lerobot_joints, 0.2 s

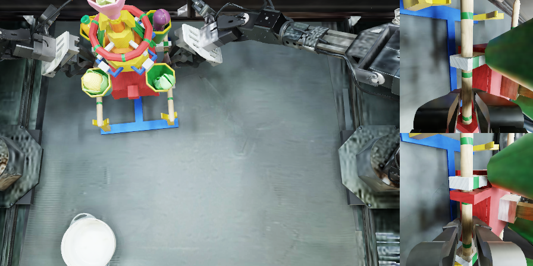R joints -38 25 8 77 37 -10, 235 55 108, -10 81 -57, -4 57 82, 11. L joints 67 -10 53 -71 44 24, 221 218 110, 8 -76 -65, 6 -65 76, 10. Camera -151 -21 908, 26 0 -97, 0 -100 0
{"right_j1.pos": -38.4, "right_j2.pos": 25.5, "right_j3.pos": 7.8, "right_j4.pos": 76.6, "right_j5.pos": 37.0, "right_j6.pos": -10.0, "right_grip.pos": 18, "left_j1.pos": 67.5, "left_j2.pos": -10.1, "left_j3.pos": 52.9, "left_j4.pos": -70.5, "left_j5.pos": 43.6, "left_j6.pos": 23.7, "left_grip.pos": 16}

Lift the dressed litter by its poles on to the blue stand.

{"right_j1.pos": -37.9, "right_j2.pos": 25.8, "right_j3.pos": 6.4, "right_j4.pos": 75.6, "right_j5.pos": 36.6, "right_j6.pos": -8.9, "right_grip.pos": 0, "left_j1.pos": 69.3, "left_j2.pos": -9.5, "left_j3.pos": 54.4, "left_j4.pos": -70.5, "left_j5.pos": 44.3, "left_j6.pos": 24.9, "left_grip.pos": 0}
